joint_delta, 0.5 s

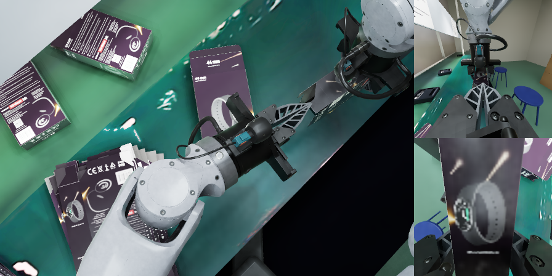R joints -80 25 47 -122 25 21 48, 226 -396 147, 0 0 -100, 99 -16 0, 41. L joints 48 -72 -14 -99 -39 13 -26, 241 -264 223, -15 -97 -20, -99 16 0, 0. Camera 171 9 983, 18 -18 -97, -70 -71 0

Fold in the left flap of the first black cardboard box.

R500500500500500500500459 L517449527580528457502500
